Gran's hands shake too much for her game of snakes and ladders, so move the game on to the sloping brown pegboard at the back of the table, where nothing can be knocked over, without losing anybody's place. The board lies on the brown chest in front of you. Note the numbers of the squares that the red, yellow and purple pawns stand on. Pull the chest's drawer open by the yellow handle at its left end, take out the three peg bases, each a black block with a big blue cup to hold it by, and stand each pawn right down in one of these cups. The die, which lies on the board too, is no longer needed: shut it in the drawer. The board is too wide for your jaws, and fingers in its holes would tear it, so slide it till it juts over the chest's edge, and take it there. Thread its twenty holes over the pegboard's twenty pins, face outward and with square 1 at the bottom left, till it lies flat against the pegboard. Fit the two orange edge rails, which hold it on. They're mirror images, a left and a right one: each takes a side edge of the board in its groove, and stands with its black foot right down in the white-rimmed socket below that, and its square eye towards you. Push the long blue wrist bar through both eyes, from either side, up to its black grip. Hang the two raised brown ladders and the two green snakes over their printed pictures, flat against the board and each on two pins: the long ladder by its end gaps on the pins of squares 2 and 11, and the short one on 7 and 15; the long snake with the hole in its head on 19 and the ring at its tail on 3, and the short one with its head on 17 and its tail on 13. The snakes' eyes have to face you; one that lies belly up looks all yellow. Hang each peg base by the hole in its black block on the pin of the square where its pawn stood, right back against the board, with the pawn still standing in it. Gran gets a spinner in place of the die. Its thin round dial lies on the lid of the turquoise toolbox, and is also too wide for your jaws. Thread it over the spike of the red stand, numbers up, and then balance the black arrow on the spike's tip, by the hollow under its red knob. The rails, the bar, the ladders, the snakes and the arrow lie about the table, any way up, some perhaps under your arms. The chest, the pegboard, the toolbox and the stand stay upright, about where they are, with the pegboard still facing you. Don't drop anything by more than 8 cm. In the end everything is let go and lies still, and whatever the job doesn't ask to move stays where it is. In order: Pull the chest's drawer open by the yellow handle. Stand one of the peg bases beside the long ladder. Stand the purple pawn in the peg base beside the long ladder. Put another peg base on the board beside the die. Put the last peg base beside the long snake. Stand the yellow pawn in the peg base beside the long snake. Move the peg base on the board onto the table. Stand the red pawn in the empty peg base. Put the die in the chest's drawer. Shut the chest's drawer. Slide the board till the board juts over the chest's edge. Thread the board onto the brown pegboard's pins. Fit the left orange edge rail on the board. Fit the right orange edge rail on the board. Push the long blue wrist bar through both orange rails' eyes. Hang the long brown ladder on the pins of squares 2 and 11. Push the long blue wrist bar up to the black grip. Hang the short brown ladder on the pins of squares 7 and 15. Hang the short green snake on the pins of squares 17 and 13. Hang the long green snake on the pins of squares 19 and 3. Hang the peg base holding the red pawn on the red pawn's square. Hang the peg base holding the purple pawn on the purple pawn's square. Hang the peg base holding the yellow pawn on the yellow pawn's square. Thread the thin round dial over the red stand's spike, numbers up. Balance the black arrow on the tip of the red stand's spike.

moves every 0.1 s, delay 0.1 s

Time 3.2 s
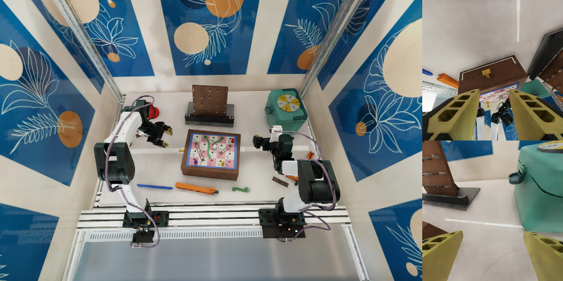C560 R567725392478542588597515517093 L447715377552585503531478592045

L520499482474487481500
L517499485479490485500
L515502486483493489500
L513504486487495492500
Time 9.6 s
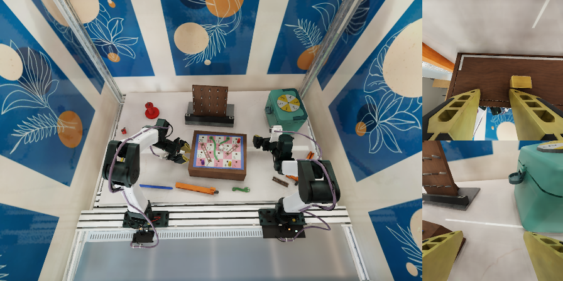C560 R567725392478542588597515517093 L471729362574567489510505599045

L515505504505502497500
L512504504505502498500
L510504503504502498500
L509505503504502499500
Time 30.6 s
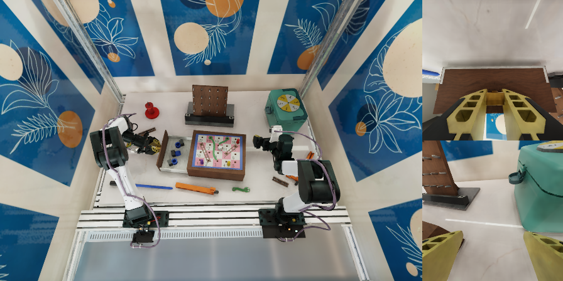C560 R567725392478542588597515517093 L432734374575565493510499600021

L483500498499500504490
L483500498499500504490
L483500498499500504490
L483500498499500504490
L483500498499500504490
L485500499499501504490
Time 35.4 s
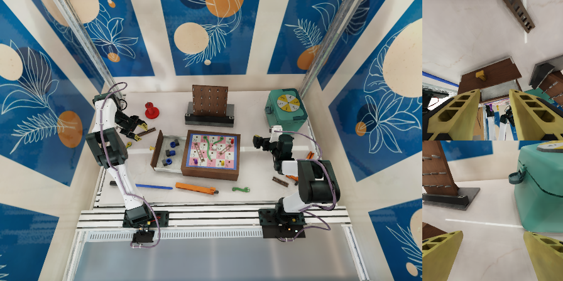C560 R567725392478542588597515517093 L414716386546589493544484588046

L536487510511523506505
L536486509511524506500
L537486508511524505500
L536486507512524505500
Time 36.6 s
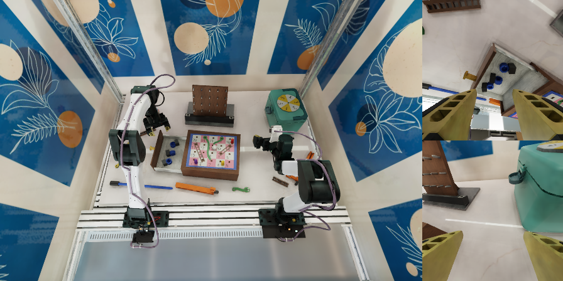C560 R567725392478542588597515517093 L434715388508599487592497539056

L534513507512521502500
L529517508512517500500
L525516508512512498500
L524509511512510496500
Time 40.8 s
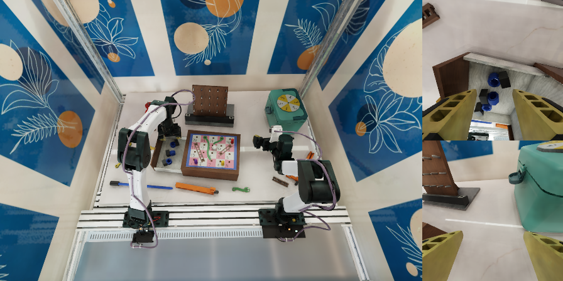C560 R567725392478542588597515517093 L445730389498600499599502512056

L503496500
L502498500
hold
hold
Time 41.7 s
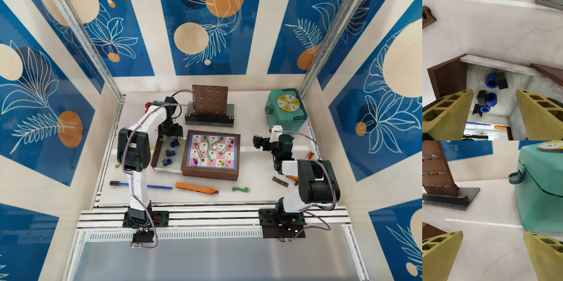C560 R567725392478542588597515517093 L446731390499600501599500511067

L504521504
L503520503
L503517503501497500500
L502515501
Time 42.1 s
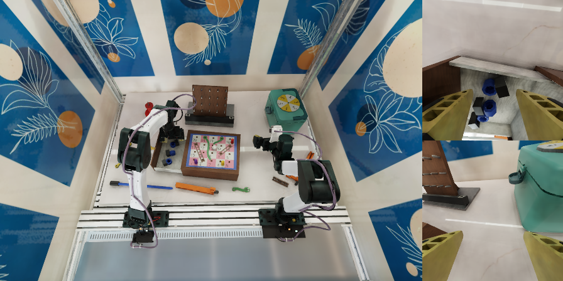C560 R567725392478542588597515517093 L447736389500600503599500510067

L501514499499497500500
L499515496497497501500
L499515495496497501500
L499515494496496501500
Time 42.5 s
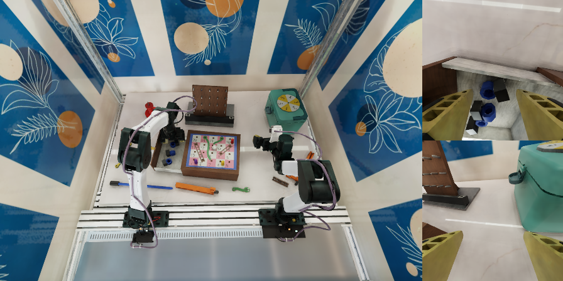C560 R567725392478542588597515517093 L447738389500600503599500510067

L499516493495496501500
L499515494496497501500
L500513496496497501500
L500513496496497501500
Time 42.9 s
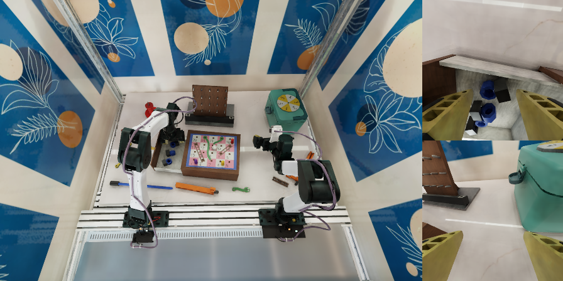C560 R567725392478542588597515517093 L447739388500600502599500511067

L500513497497497501500
L499513498497497501500
L499513497497497501500
L499512497497497501500
L499512497496497501500
L499512497497497501500
L499512498497497501500
L499512498497497501500
L499512498497497501500
L499512498497497501500
L499515497496496501500
L498518496495496501500
L498518496495496501500
L498518496495496501500
L498518496495496501500
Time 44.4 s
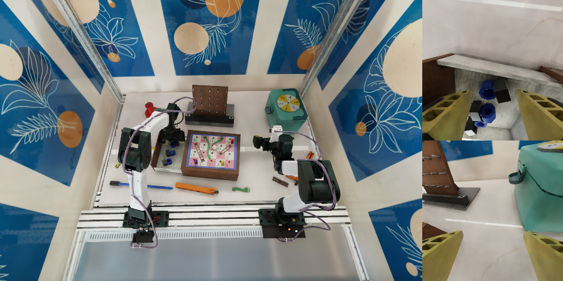C560 R567725392478542588597515517093 L447739388500600502599500512067

L499515497496497501500
L499511498497498501500
L499512497497498501500
L499512497497498501500
L499512497497498501500
L499512497497498501500
L499511498497498501500
L499511498497498501500
L499511498497498501500
L499511498497498501500
L499511498497498501500
L499510498497498501500
L499507499
L499503500
hold
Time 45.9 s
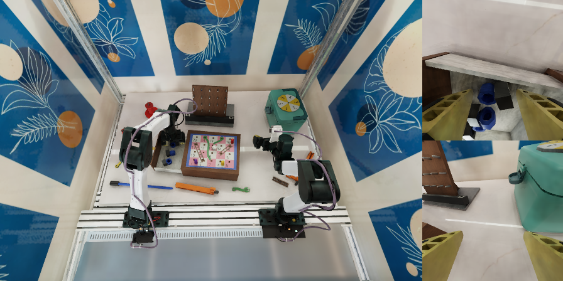C560 R567725392478542588597515517093 L447742388499600500599501513067

hold
L500500500500500500460
L500500500500500500460
L499500500500500500460
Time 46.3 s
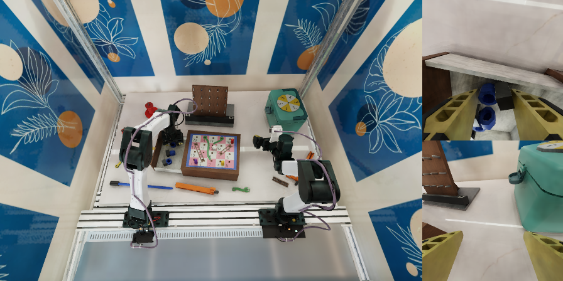C560 R567725392478542588597515517093 L447742388499600500599501513049

L500500501500500500460
L500500500500500500460
L499500500
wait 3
L500489500
L500478500
L499465499
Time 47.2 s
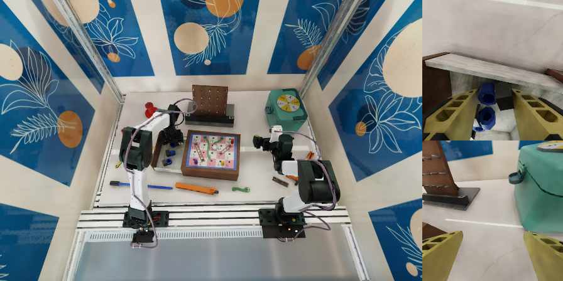C560 R567725392478542588597515517093 L447742387499600500599501513049

L500452499
L499436488501497497490
L498424475502494495490
L496417460503489492490
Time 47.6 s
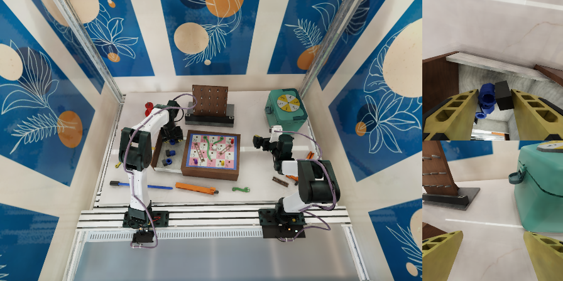C560 R567725392478542588597515517093 L448733387500600499599500514049

L497435467503490493490
L496444459502488492490
L491459451498483491490
L488460443497478490490
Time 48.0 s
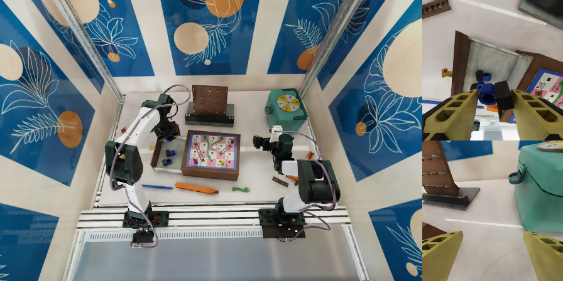C560 R567725392478542588597515517093 L448714379508599507597491523049

L486461451499474491490
L487466460500473491490
L486480474498472493490
L484490485497471495490
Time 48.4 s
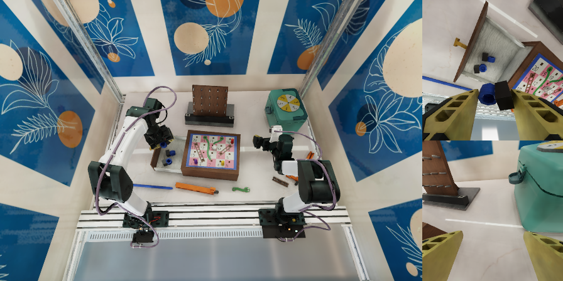C560 R567725392478542588597515517093 L444703367514598511588483544049

L481497501496471498490
L478500512496471499490
L476505523497475501490
L475508533497479503490
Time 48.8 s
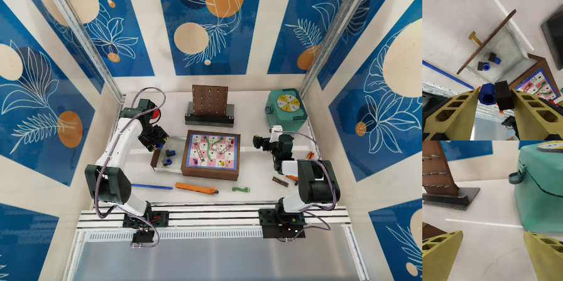C560 R567725392478542588597515517093 L438704367514599509572483568049

L475508538499482505490
L480501530501487505490
L478503529502490506490
L475506531502491506490
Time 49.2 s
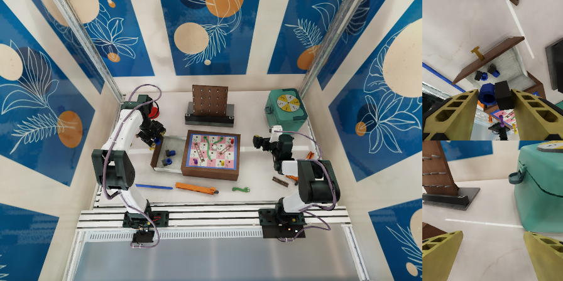C560 R567725392478542588597515517093 L433710376511599505560489579049

L471511537501491507490
L475509530500493506490
L475510529501495506490
L474511529501496506490
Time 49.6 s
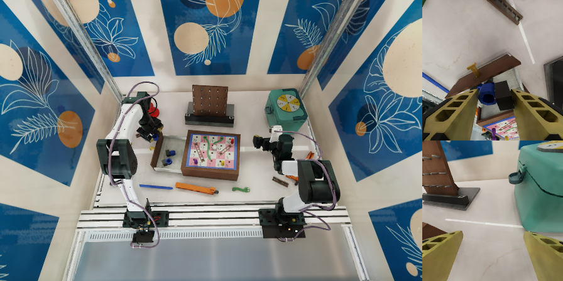C560 R567725392478542588597515517093 L428716384508600503554493584049

L471515533500496507490
L474512526500497506490
L475516523500499506490
L474517522500500506490
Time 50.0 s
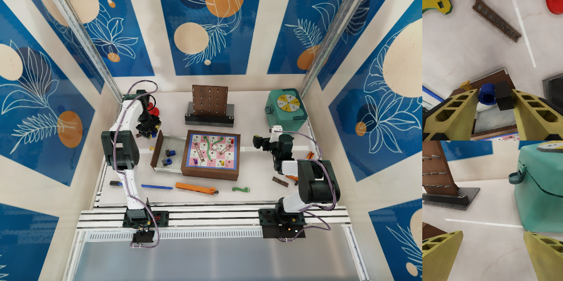C560 R567725392478542588597515517093 L423722392506600501551497586049

L471522526500501506490
L474518522500502505490
L480520514501502505490
L486518509502503504490
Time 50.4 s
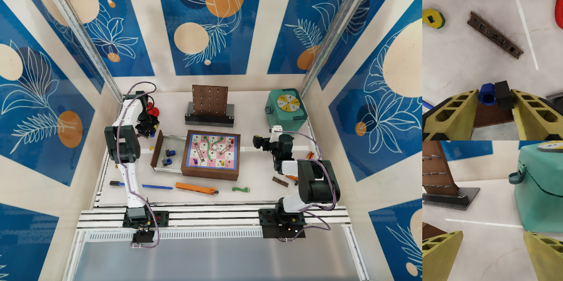C560 R567725392478542588597515517093 L417732398504600497550501587049

L489518507502503504490
L490522503500502504490
L490523500499502504490
L490520500500502504490
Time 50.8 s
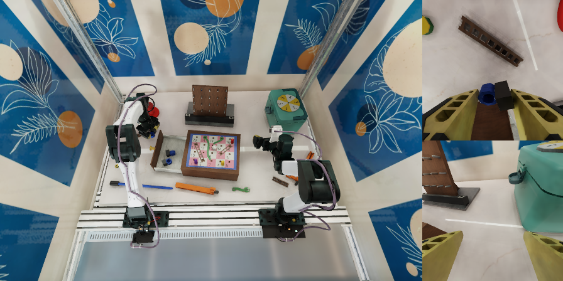C560 R567725392478542588597515517093 L416737400503600499550499586049

L490513500500502504490
L490510501500501503490
L491510501500501503490
L491512499499501503490
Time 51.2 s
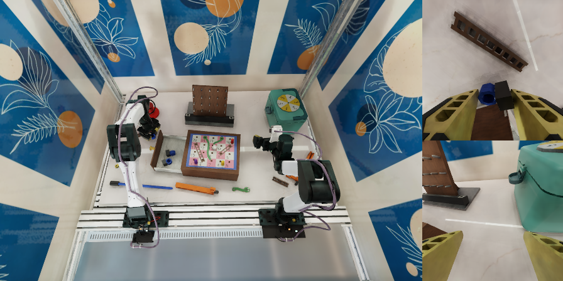C560 R567725392478542588597515517093 L416740400503600500550499586049

L491511497499501503490
L491511497499501503490
L491511498499501503490
L491508499499501503490
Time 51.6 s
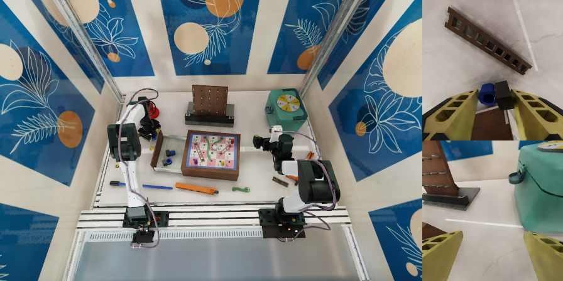C560 R567725392478542588597515517093 L416743400503600500550499586049

L491506498499501503490
L491505497499501503490
L491504497499501503490
L491503497499501503490
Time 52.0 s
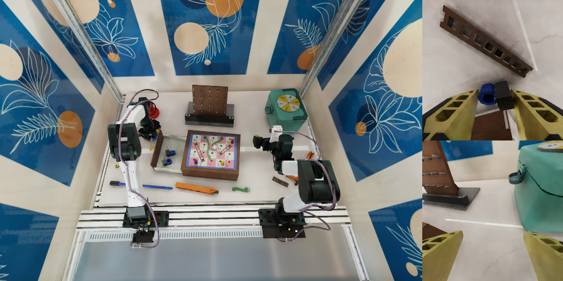C560 R567725392478542588597515517093 L416744400503600500550498586049

L491502498499501503490
L491502497499501503490
L491502497498501503490
L491502497498501503490
L491502497498501503490
L491502497498501503490
L491501497498501503490
L492501497499501503490
L494499498
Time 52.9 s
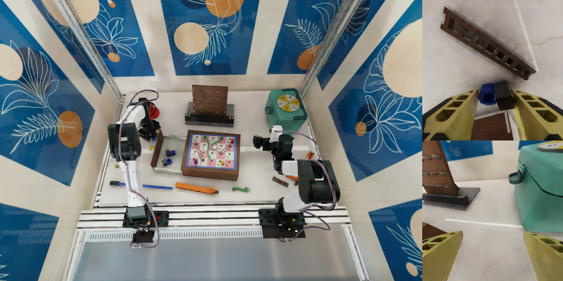C560 R567725392478542588597515517093 L415745400502600500551499586049

L496499498
L496499498
L497499498
L497499498
L497499498
L497499498
L497499498
L497499498
L497499498
L497499498
L498499499
L499499500
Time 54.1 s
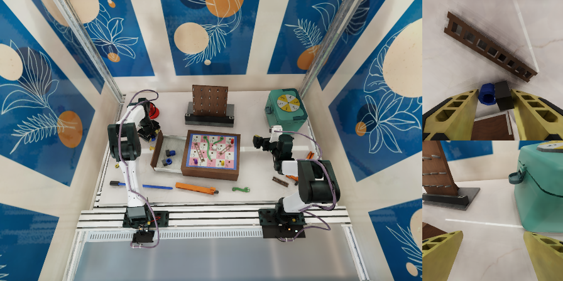C560 R567725392478542588597515517093 L414745400501600500551500586049

L500499500499501501530
L500499500499501500530
L500499500500501500526
hold
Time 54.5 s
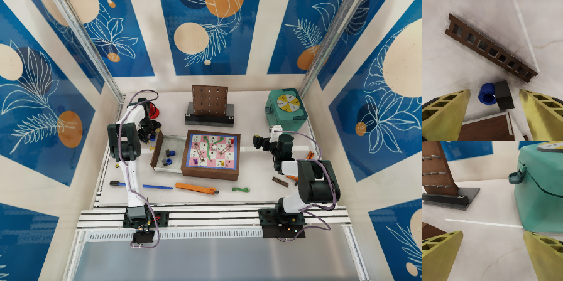C560 R567725392478542588597515517093 L414745400500600500551500586077

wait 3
L501486500
L501473500
L506456500500503500500
L511442500501506500500
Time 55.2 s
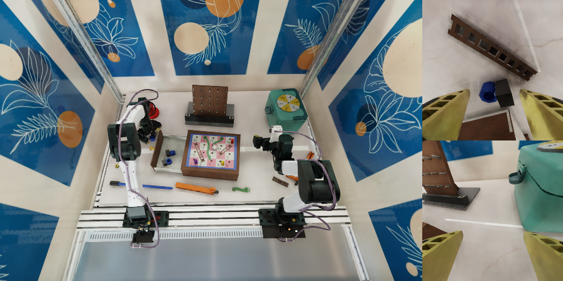C560 R567725392478542588597515517093 L414744400500600499552501586077

L524439495501513500500
L536440488502519500500
L546443483502525500492
L548446482504527500492
